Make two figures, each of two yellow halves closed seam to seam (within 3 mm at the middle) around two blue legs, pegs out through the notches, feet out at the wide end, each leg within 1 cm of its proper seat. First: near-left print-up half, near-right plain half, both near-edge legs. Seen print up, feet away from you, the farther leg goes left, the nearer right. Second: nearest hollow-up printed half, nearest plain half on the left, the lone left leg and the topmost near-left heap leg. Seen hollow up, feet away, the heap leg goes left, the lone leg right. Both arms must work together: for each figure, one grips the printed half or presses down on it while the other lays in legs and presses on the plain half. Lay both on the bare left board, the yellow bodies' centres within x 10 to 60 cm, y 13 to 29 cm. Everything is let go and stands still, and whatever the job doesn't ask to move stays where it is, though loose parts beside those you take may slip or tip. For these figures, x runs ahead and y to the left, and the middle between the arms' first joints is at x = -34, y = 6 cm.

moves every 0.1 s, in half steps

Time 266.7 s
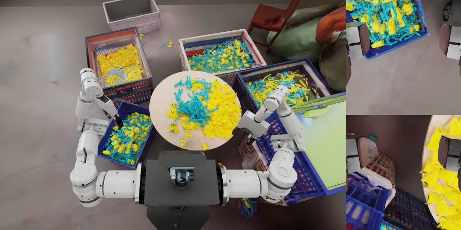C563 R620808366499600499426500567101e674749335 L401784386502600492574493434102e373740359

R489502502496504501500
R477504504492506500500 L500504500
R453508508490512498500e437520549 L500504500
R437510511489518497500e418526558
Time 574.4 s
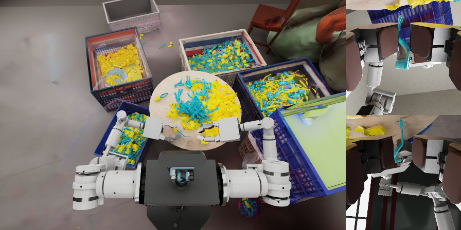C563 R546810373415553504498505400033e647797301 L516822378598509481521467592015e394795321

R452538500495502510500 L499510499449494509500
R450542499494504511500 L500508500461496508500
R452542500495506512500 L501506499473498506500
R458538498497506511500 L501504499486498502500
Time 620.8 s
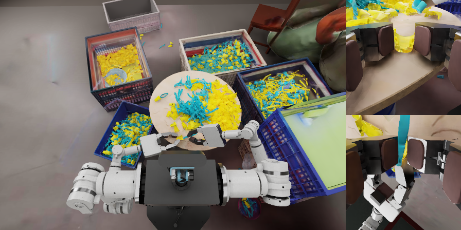C563 R529825374433570523541561432018e641799298 L509835374593516532533501406028e408805259

R477506499531484499500
R475506499530482500500
R475510496527482500500
R479508500526488498500
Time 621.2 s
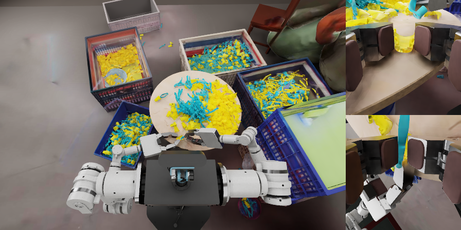C563 R524826374430565530548574453018e644800288 L509835374593516532533501405028e408805259

R482506500523492498500
R486504496517494498500
R490504495513498496500
R494502497507500499500e488506478
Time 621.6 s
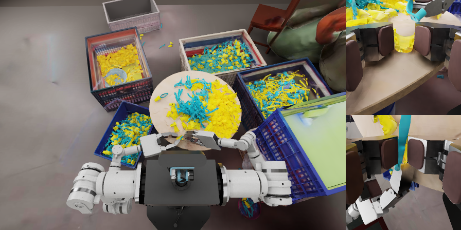C563 R522827375430562535551578464018e644800282 L509835374593516532533501405028e407805259

R497500497
hold
hold
hold
hold
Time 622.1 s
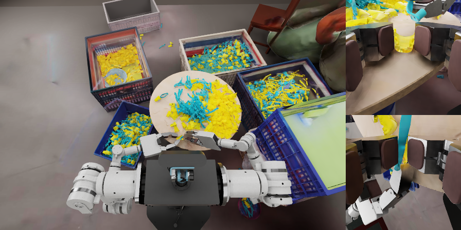C563 R522827375430562536551578464018e642800281 L509835374593516532533501405028e407805259

R503500503497500494500
R505498509496502490500
R502494514496502487500
R502498514495504483500
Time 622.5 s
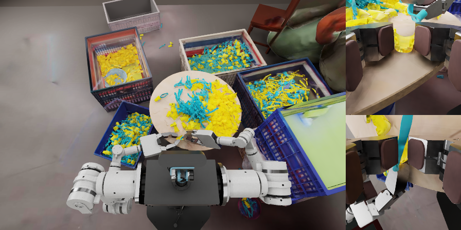C563 R523828375434567533556573461018e639801288 L509835374593516532533500405028e407805259

R499502511497504484500
R497506506499502487500
R497510500500502492500
R496510498
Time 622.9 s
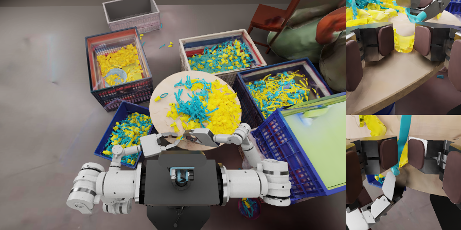C563 R523830376441574532562567459018e634800300 L509835374593516532533500405028e407805259

R499508499
R500506500
R500504500500500500508
R500500500500500500508
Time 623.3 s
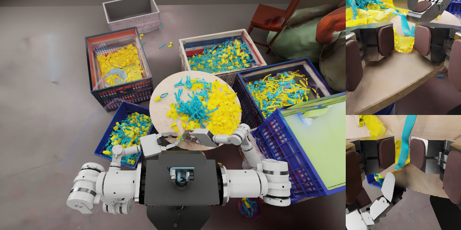C563 R522830376441574532562567459025e634800299 L509835374593516532533500405028e407805259

R501500499500500500509
R503498497500500500506
R505498493499498499500
R506498492497496497500
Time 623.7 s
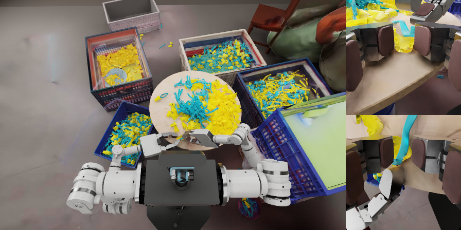C563 R522831375441575531562566459032e634800299 L509835374593516532533500405028e407805259

R508496490494494497500
R508496490493494495500
R509494495
R506490495
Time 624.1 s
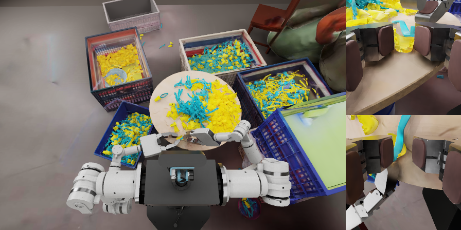C563 R525830373442577526566563459032e634799305 L509835374593516532533500405028e407805259

R503494497
hold
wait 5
R501496499
R503492497497498500500
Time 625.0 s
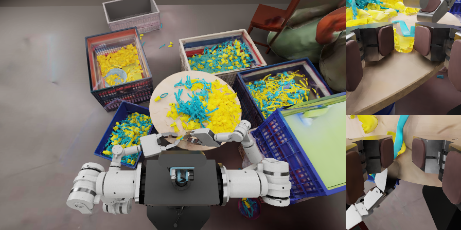C563 R525829372442577525566563459033e634798306 L509835374593516532533500405028e407805259

R503486494494496500511
R504482496493498498511
R503484497489504491500
R500484500484506485500
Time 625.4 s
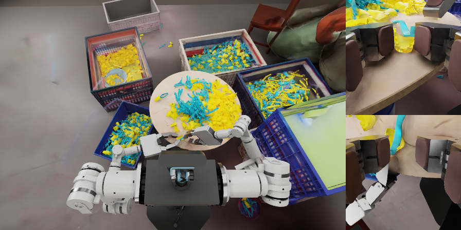C563 R527826371446582520568556453043e630795316 L509835374593516532533500405028e407805259

R493484501483512478500
R491486505483518472500
R487486504489522473508
R488488505493526474507
